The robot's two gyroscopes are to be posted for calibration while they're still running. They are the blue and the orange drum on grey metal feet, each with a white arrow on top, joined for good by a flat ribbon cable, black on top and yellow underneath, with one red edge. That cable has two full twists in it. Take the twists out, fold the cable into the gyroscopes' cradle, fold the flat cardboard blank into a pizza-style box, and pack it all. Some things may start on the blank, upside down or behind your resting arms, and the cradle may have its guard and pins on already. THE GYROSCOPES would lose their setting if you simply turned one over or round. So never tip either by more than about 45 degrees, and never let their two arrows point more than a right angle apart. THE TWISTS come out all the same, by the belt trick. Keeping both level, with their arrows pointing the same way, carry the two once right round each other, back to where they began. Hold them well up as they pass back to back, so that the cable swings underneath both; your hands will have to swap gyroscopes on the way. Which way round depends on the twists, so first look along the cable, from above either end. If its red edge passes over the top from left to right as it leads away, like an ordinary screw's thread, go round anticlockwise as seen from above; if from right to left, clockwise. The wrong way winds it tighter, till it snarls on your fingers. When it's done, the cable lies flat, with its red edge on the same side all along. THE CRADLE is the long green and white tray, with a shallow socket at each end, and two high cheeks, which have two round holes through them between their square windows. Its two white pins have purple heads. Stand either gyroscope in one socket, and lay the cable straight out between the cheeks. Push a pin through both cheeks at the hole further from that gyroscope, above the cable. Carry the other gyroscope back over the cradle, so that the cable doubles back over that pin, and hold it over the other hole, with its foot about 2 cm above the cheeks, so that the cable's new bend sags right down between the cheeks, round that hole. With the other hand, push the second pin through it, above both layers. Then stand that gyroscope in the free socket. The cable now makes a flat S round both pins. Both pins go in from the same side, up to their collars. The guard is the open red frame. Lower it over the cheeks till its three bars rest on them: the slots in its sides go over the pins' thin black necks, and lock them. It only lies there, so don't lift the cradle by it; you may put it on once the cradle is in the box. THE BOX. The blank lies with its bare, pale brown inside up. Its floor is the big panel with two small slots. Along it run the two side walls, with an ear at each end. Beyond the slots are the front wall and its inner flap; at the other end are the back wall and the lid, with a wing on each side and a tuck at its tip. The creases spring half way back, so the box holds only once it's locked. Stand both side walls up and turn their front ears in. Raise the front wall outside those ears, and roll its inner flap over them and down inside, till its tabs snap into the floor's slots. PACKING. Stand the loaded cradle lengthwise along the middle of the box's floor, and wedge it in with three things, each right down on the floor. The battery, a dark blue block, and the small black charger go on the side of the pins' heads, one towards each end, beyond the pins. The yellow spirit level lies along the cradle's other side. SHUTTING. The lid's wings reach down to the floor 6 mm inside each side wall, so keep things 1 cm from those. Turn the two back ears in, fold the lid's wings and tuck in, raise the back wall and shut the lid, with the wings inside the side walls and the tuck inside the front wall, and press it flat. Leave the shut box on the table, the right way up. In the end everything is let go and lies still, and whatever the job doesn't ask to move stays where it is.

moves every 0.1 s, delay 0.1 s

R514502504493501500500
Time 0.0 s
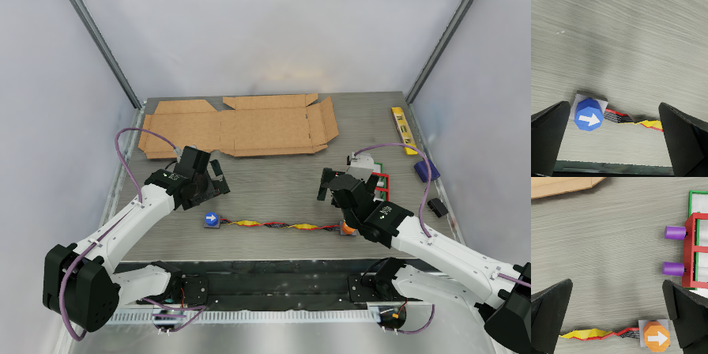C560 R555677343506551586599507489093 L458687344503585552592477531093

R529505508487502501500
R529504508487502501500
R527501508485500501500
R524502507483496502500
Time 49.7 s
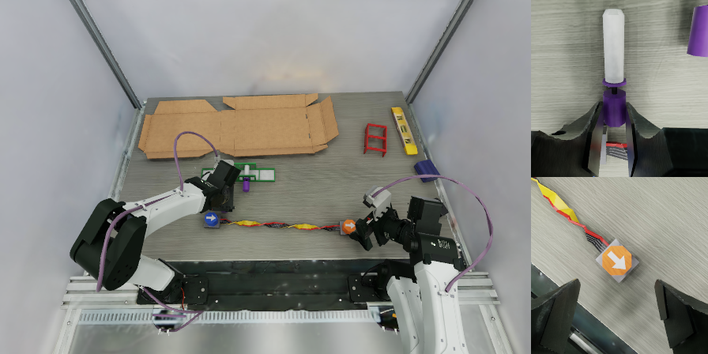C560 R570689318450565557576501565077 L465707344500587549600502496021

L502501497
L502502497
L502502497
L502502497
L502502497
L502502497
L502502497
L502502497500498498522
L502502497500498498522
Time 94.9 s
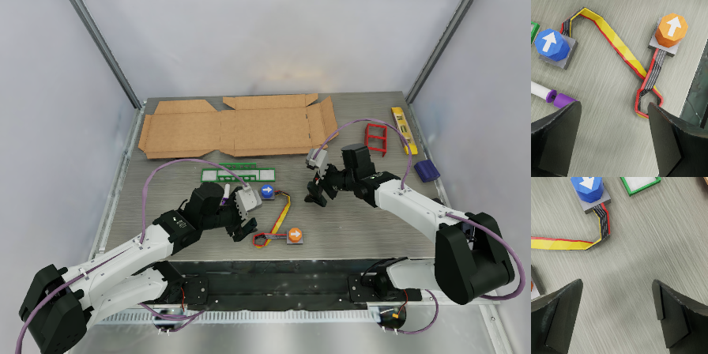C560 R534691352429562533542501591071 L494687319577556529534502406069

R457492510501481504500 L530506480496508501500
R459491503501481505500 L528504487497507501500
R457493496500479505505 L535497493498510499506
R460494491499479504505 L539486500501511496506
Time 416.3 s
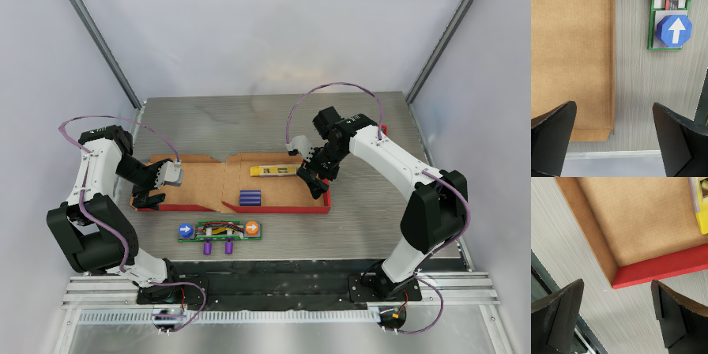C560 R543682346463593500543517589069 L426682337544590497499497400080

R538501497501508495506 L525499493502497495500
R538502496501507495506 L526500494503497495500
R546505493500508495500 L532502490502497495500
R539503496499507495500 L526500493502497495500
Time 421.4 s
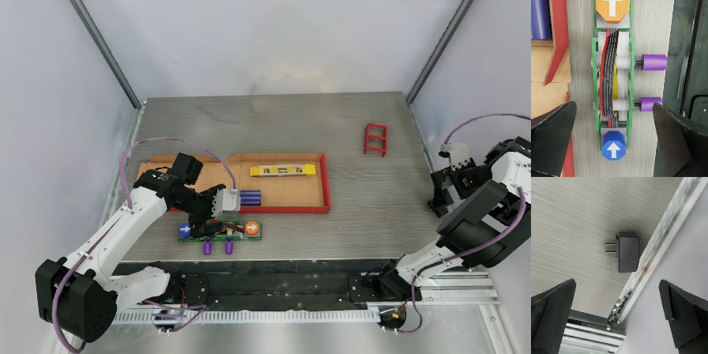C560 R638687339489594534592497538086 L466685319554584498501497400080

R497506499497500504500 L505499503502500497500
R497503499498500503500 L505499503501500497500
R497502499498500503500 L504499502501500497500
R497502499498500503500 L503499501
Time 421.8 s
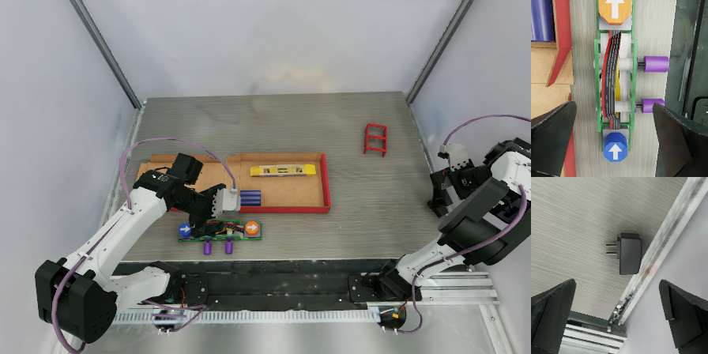C560 R638688339488594533592499538086 L466684319556583500501499400080

R497502499498500503500 L502500501
R497502499498500503500
R497502499498500503500
R497502499498500502500
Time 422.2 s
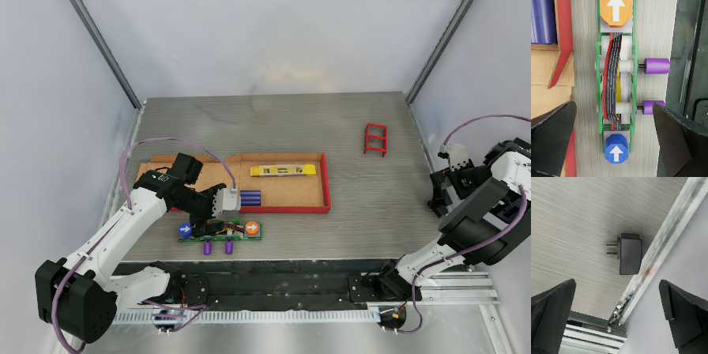C560 R638689339487594532592499538086 L467684319556583500501499400080

R497501499
R498500499
R498500499
hold
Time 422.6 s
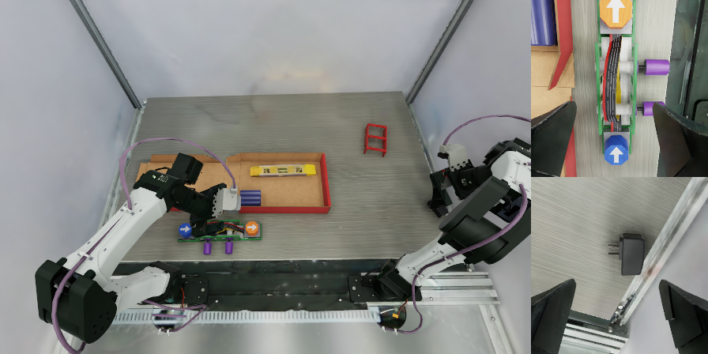C560 R638689339486594532592500538086 L467684319557582500501499400080

hold
hold
R504513495499502501492
R509524490499504501492
R512531488499505501494
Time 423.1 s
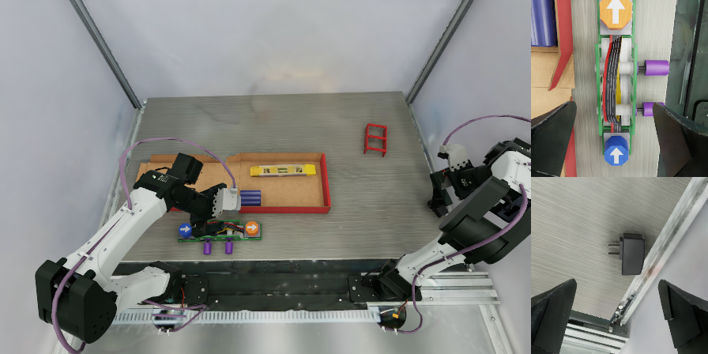C560 R639690338487594532593501537078 L467684319557582500501499400080

R509536489499504500500
R510534493500503499500
R500500500500500500500
R500500500
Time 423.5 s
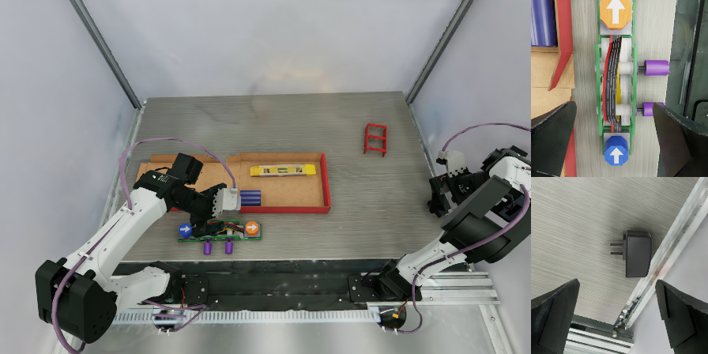C560 R638696336485594530593503536078 L467684319557582500501499400080

R500493501
R502495502
R502497502
R501499501500500500500
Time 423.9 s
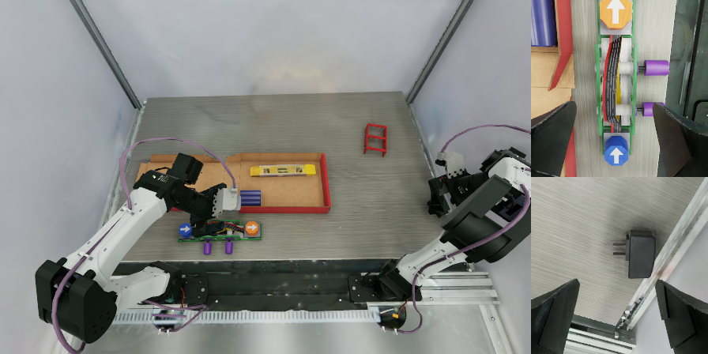C560 R638695336484594529593505536078 L467684319557582500501499400080

R500500500
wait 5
R503502500498501496500
R505504500496501493500
R508505499495502489500
R510507498493502486500
R509509497492503486500
R510508496492504486500
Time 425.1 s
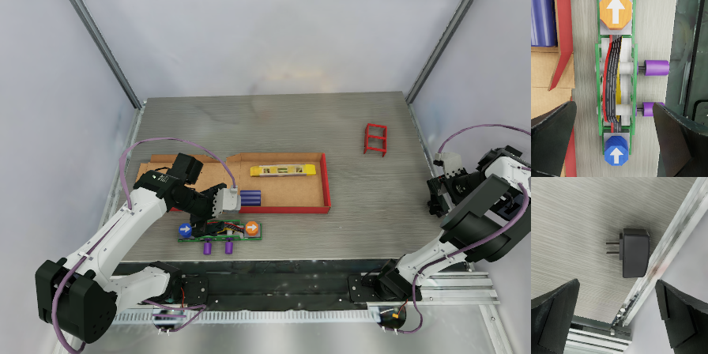C560 R639697336492597524593498536078 L467684319557582500501499400080

R511510496494504487500
R510513496495504488500
R508516496496503491500
R507516497497503493500
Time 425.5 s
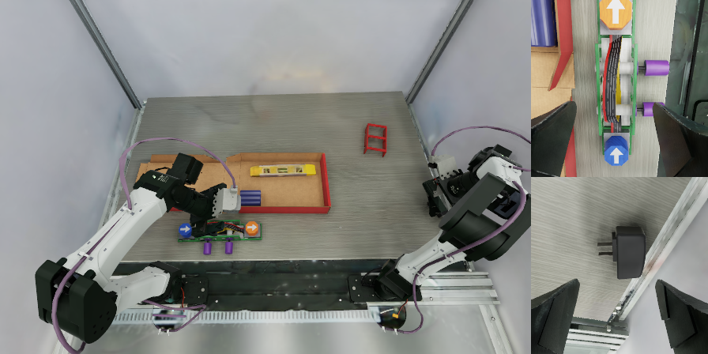C560 R641700335499598521593493535078 L467684319557582500501499400080

R507516499498502494500
R505513498498502496500
R504514498498502497500
R503513498498502497500
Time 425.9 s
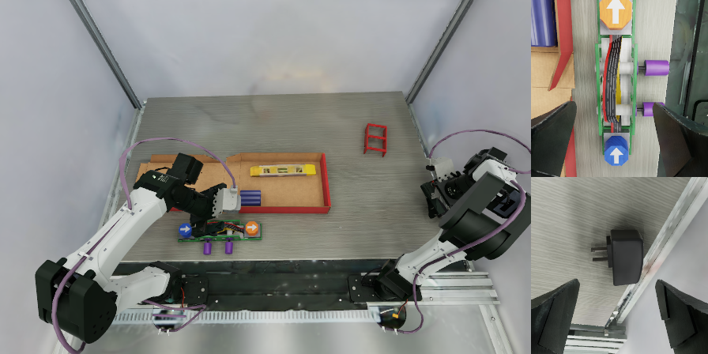C560 R642703336502598521593491535078 L467684319557582500501499400080

R503515497498502497500
R502516496497502498500
R502516496497502498500
R502512496498502497500
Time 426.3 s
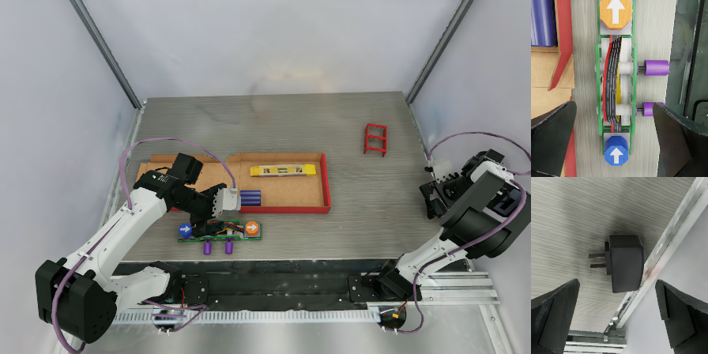C560 R642705336502598521593491535078 L467684319557582500501499400080

R502509496498502497500
R502506496498502497500
R502504496498502497500
R502504496498502497500
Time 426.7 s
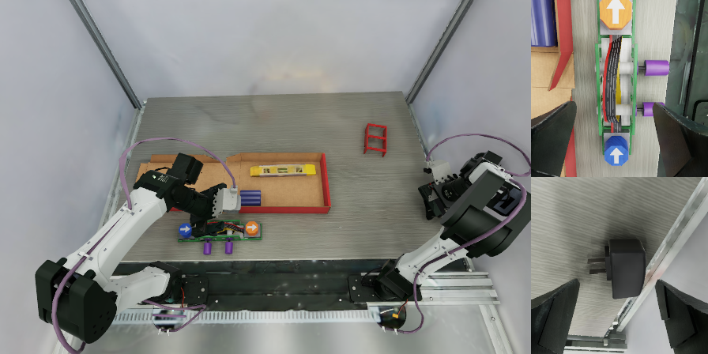C560 R642707336502598522593490535078 L467684319557582500501499400080

R502504496497502498500
R501504495497502498500
R501504495497502498500
R501504495497502498500
R501504495497502498500
R501504495497502498500
R501504496498502498500
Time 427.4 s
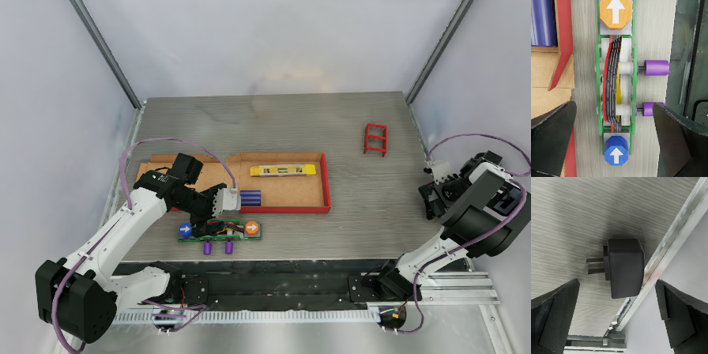C560 R643707336503598521593490534078 L467684319557582500501499400080

R500504497
R500503499
hold
hold
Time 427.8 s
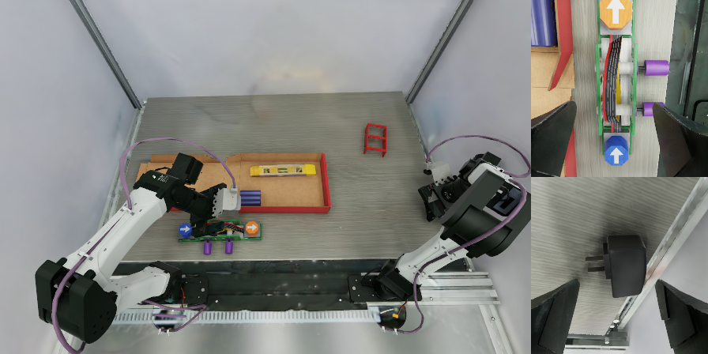C560 R643707335504598520594489533078 L467684319557582500501499400080

hold
hold
hold
hold
hold
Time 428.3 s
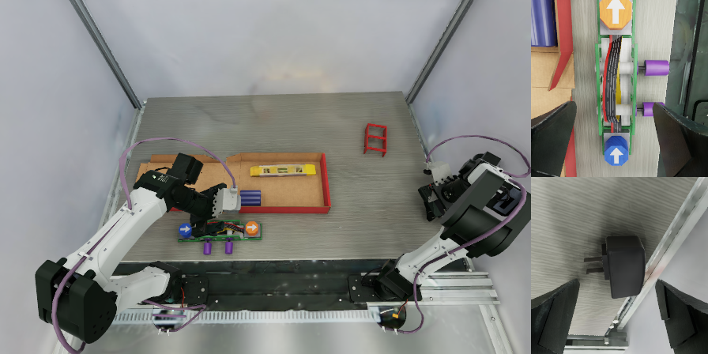C560 R643708335505598520594489533078 L467684319557582500501499400080

hold
hold
R499500500499500500460
R499500499499500500460
R499500500500500500460
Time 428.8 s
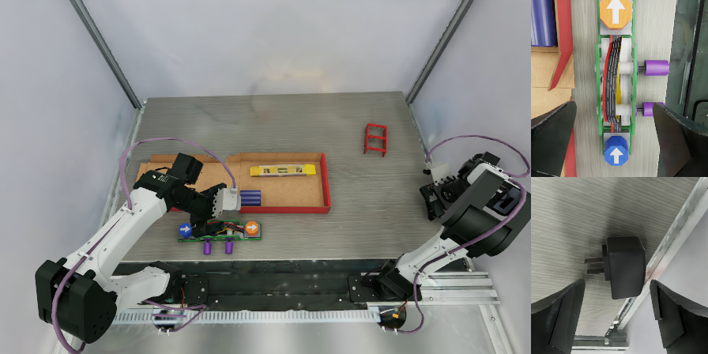C560 R643708335505598519594489533039 L467684319557582500501499400080

R500500499500500500461
R500500499500500500466
R500500499500500501470
R500500499500500501470
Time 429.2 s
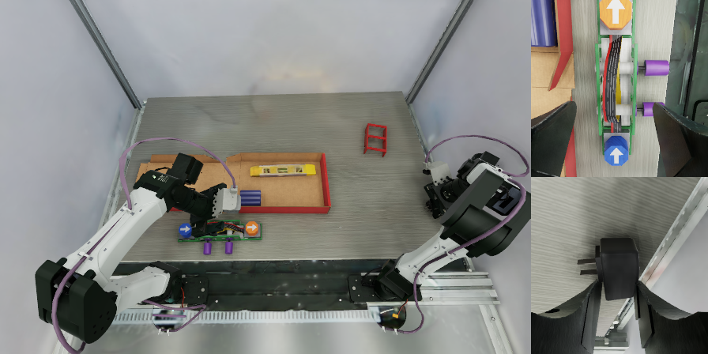C560 R643708335505598519594489533031 L467684319557582500501499400080

R500500499500500501470
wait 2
R497485499
R494470499
R482453500
R474436502
R462432505503497498490
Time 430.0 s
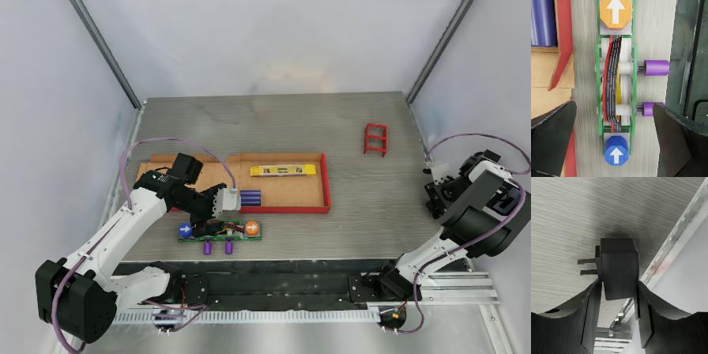C560 R639701335502599517594492534031 L467684319557582500501499400080

R454437503502494498490
R451456501499491500490
R451471499497488501490
R461480498497490501490
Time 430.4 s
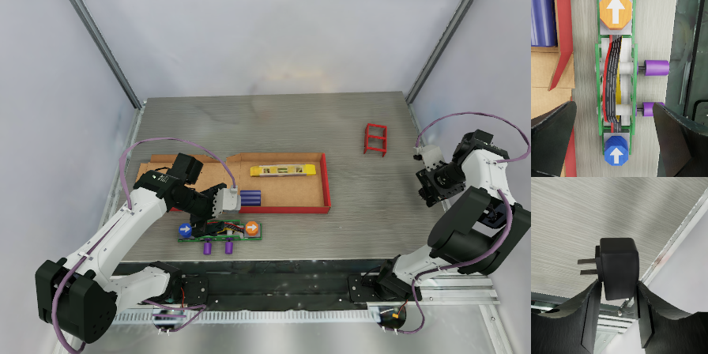C560 R625688338500598518589491544031 L467684319557582500501499400080

R463483501498488500490
R462484503500486500490
R465485504501486500490
R462487504501485500490
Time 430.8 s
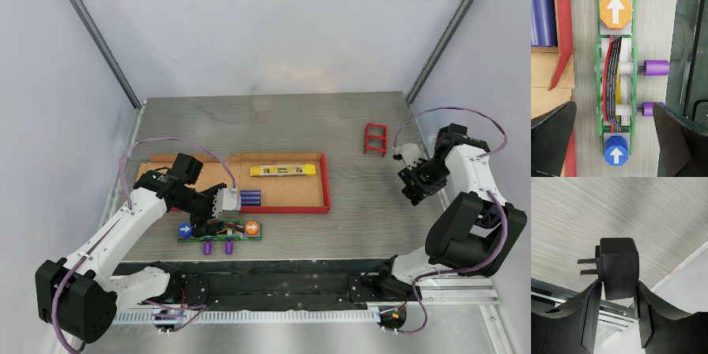C560 R613686339497599514581495558031 L467684319557582500501499400080

R460488504500484501490
R462490504500485501490
R460490504500484501490
R460489505501484502490
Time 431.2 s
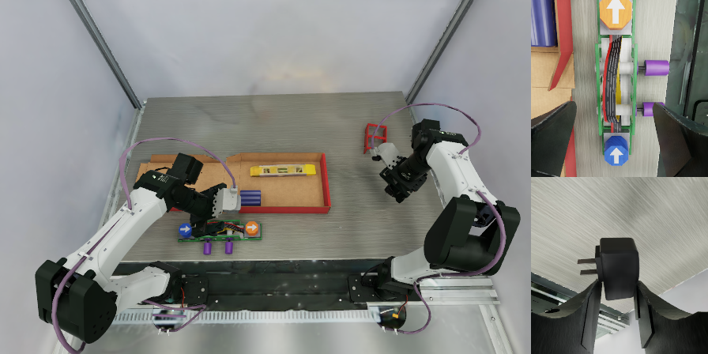C560 R599686341493599510569497573031 L467684319557582500501499400080

R462489505501486502490
R460488506501485502490
R459488508501484503490
R461489508500485503490
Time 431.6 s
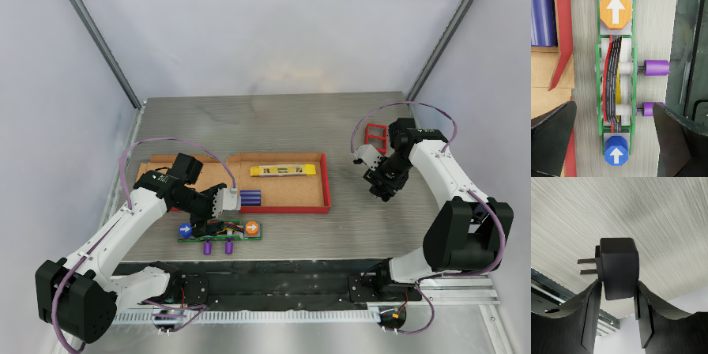C560 R587685343491599508555498584031 L467684319557582500501499400080

R459492508499484503490
R458493508498484503490
R461492507499485504490
R458492507499484504490
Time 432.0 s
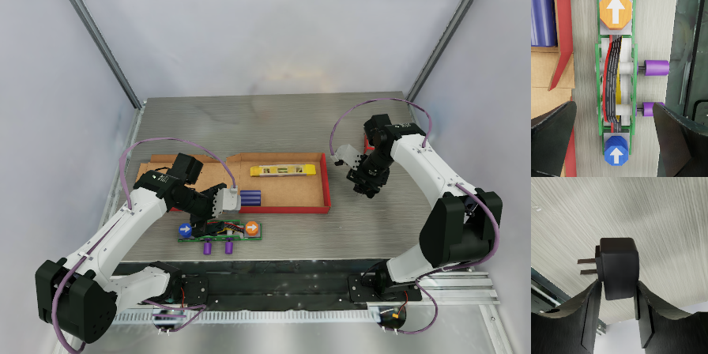C560 R576685345489599504541500591031 L467684319557582500501499400080

R457491507499483504490
R460491506499484504490
R457492507498482504490
R457492506498481504490
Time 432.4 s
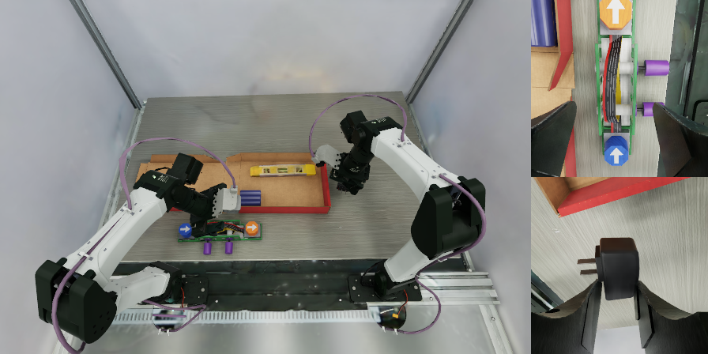C560 R565685348487599501528503596031 L467684319557582500501499400080

R460492506498482504490
R461495504498483504490
R466497502498486504490
R469498501499488504490
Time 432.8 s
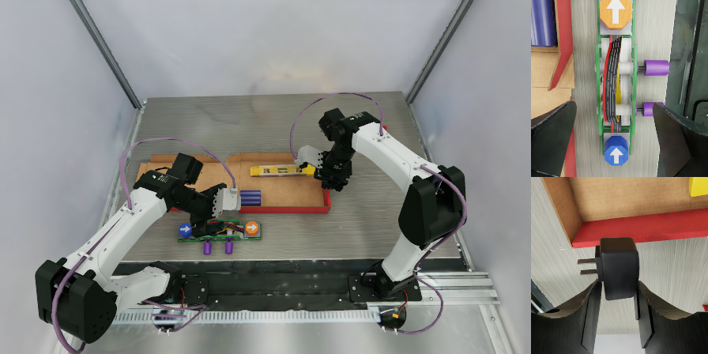C560 R553685350486599497512505599031 L467684319557582500501499400080

R476497500499490503490
R480498500500493503490
R482498501501495503490
R484500501501497503490
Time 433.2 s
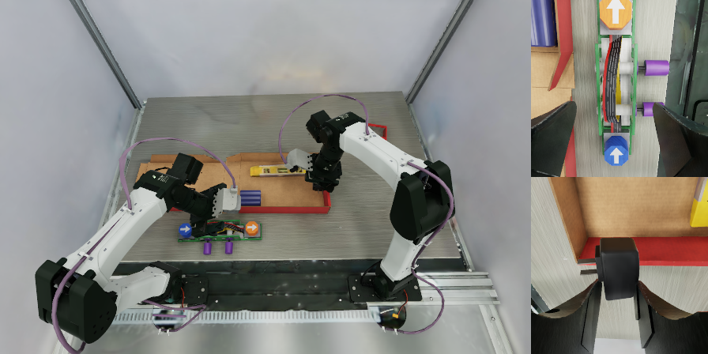C560 R548687350486599494506507600031 L467684319557582500501499400080

R484500502501497504490
R485500503501498504490
R485500503501499504490
R485500502501499503490
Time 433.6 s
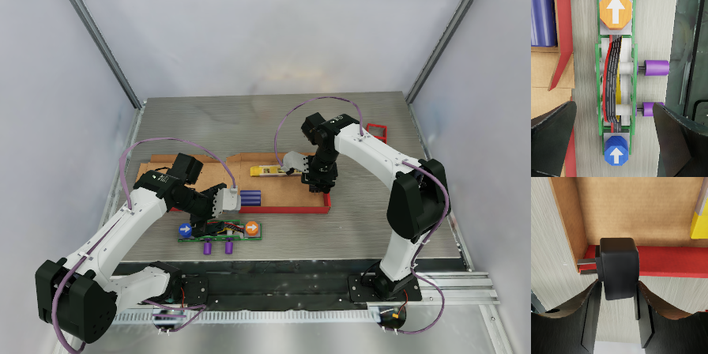C560 R545689350486599493503507600031 L467684319557582500501499400080

R484500501501499503490
R487498501501500503490
R490496502502500503490
R493495502502500503490
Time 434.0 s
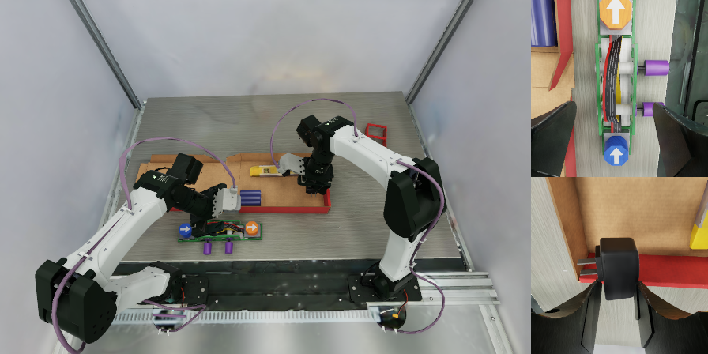C560 R543690350486599493503507600031 L467684319557582500501499400080

R494494502501500503490
R494494501501500503490
R494495501501500503490
R494494501501500503490
R494494501501500503490
R495494500
R495494500
R495494500
R495495500
R495494500
R495495501
R495495500
R495495500
R495495500
R495494500
R495494500
R496495500
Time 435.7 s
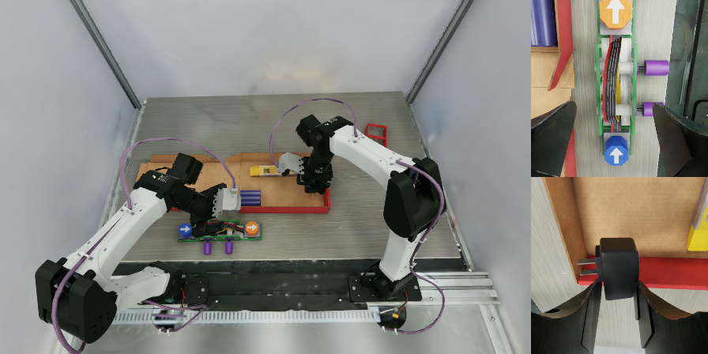C560 R542690350485599494503507600031 L467684319557582500501499400080

R496495501
R496495501
R496495501
R496495501
R496495501
R495503500 L500512500
R493512500503499501490 L500524500
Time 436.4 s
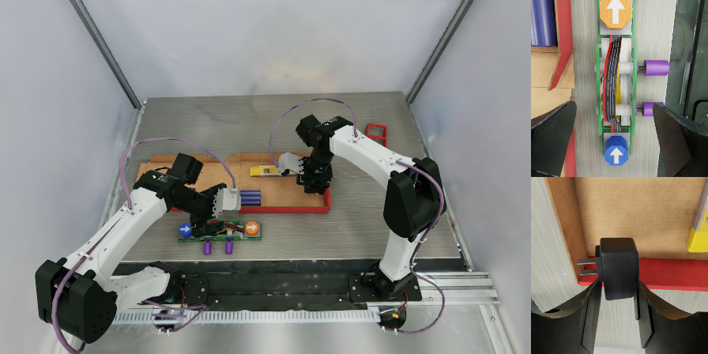C560 R542690350484599493503507600031 L467685319557582499501499400080

R494521500503499501490 L500532500
R497528498 L502532503
R500521500 L503519508503499499500
R501519502 L504515509504499498500
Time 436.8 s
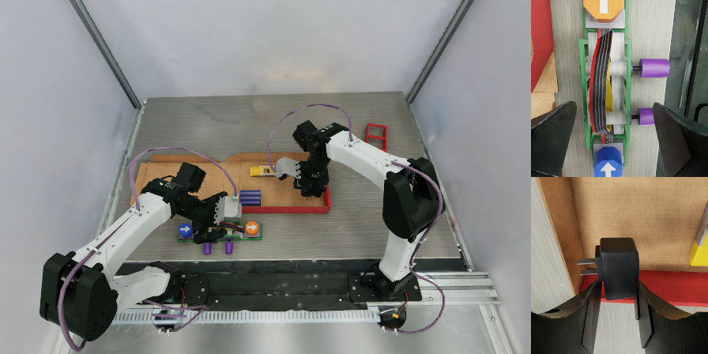C560 R540696350483598495502505600031 L466695317556583496501495400080

R501520502 L503513509504499498500
R503523499 L502514507503500499500
R504522499 L502513505
R503520499 L502511506503500499500
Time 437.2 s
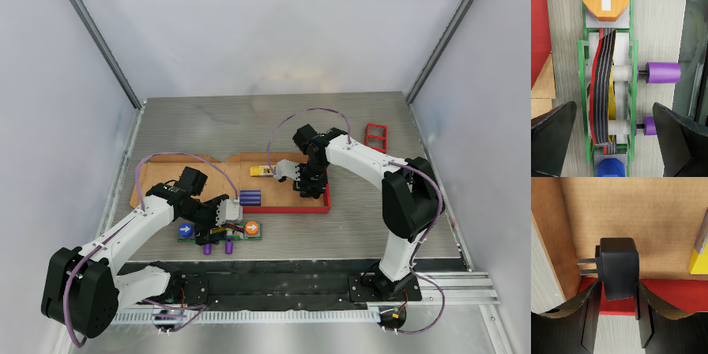C560 R539700350482598497502503600031 L467699318556583497501496400080

R503518499 L502510505503499499500
R504517498 L502510505
R504517497 L501507505
R505518497 L501506505
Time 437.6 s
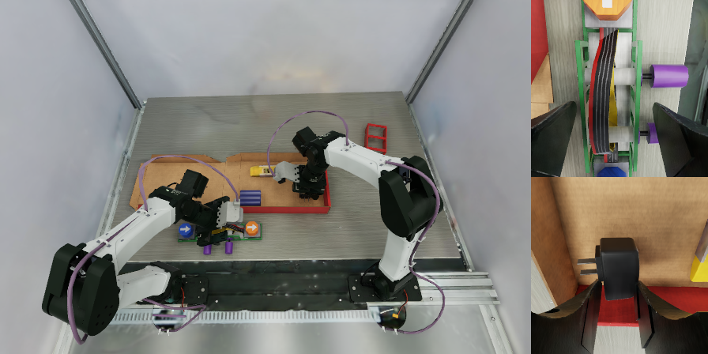C560 R539702351482598498502503600031 L467702318556583498501497400080

R505516497 L501504504
R505514496 L501503503
R505511496 L501502503
R505510496 L500501503
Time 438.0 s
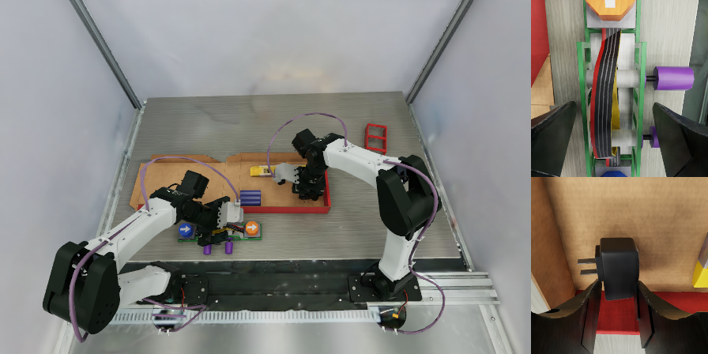C560 R539704351482598498502503600031 L467703319557582499501498400080

R505510496 L500501502
R505509496498500498490 L500501502
R505509495498500498490
R506509495498500498490
R506510495498500498490
R506509495498500497490
R505508496498500498490
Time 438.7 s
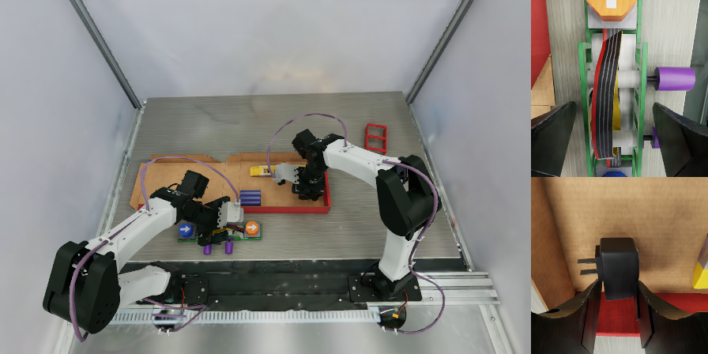C560 R539704351482598498502502600031 L467703319557582499501499400080

R505508496498500498490
R505508496498500498490
R505508496498500498490
R505508496498500498490
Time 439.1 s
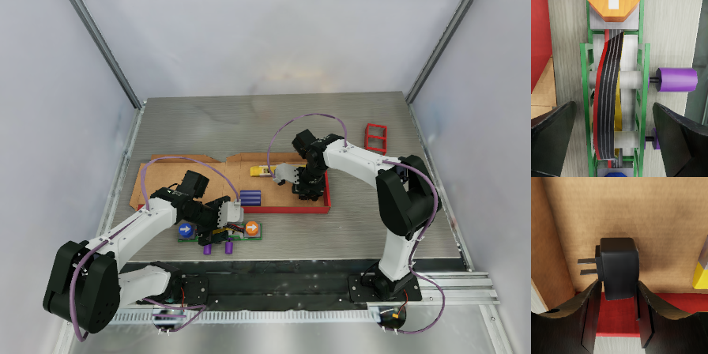C560 R539704351482598498502502600031 L467703319557582500501499400080

R505508496498500498490
R505508496498500498490
R504506497
R503503499
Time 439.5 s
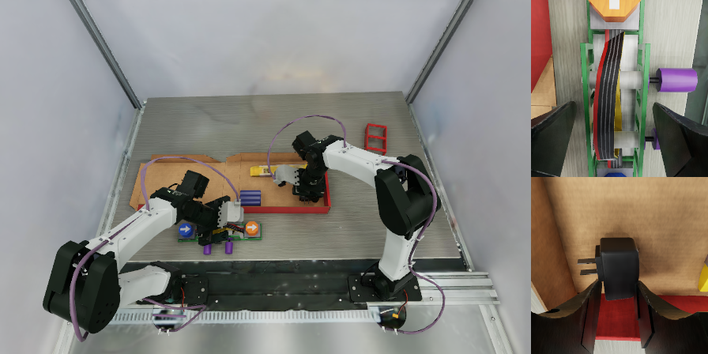C560 R540706350483598496502504600031 L467703319557582500501499400080

R502500501
R502500501
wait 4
L500500500500500500460
L500500500500500500460
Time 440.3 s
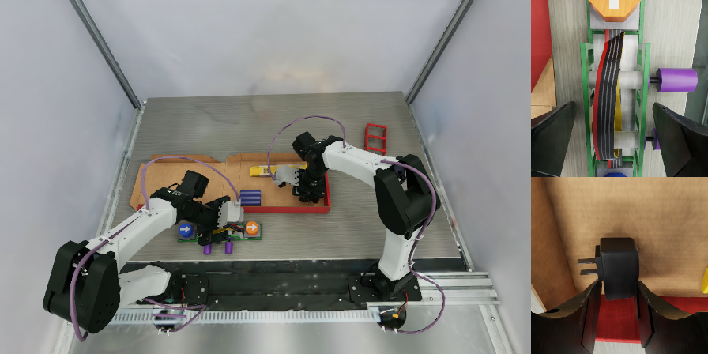C560 R540706350483598496502504600031 L467703319557582500501499400061

L500500500500500500460
L500500500500500500460
L500500500500500500460
L500500500500500500460
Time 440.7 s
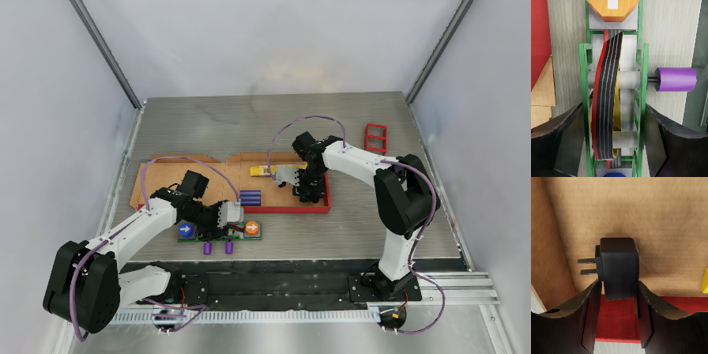C560 R540706350483598496502504600031 L467703319557582500501498400054

R502501499
R503501499
R504501498
R505500499
R504499500501499500514
